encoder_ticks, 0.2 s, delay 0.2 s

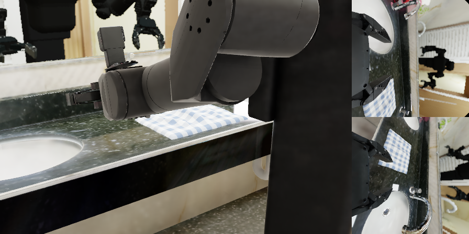R joints 51 -16 -50 -161 -45 67 23, 263 -310 118, 66 29 -70, 26 -95 -14, 91. L joints 73 11 6 -147 9 -3 -4, 263 220 138, 95 -15 -27, -15 -99 2, 108. Camera -564 588 380, 77 -55 -32, -58 -81 0
2629,1864,1481,216,1536,2814,2305,91,2873,2172,2117,372,2148,2010,2005,108

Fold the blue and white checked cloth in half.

2329,1471,1793,478,802,2737,1559,40,2873,2172,2117,372,2148,2010,2005,108
